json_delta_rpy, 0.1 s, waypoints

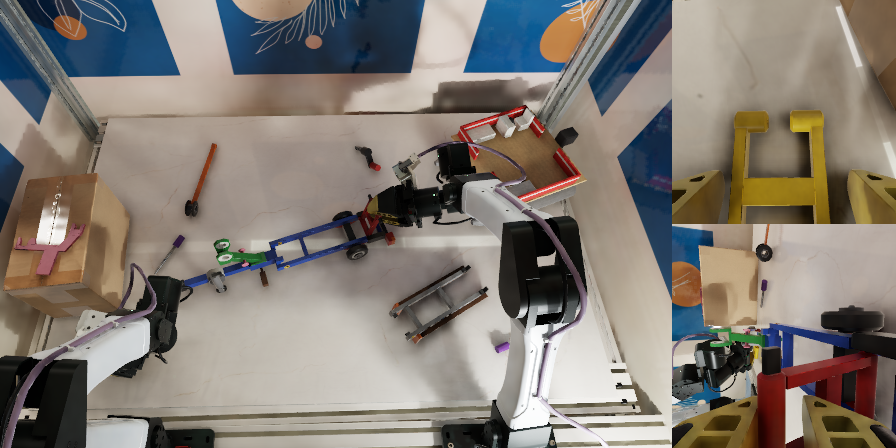R 428 -99 102, 3 94 -33, 10 -33 -94, 19. L 191 407 13, 11 70 -71, 99 -16 0, 61. Camera -37 -10 905, 48 -1 -88, -2 -100 0

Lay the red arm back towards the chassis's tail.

{"right": {"position": {"x": 0.5, "y": 1.3, "z": 6.7}, "rotation": {"roll": -2.6, "pitch": -1.5, "yaw": 0.9}, "grip": 0.14}, "left": {"position": {"x": 0.2, "y": -0.6, "z": -0.7}, "rotation": {"roll": -0.3, "pitch": 0.3, "yaw": 0.4}}}
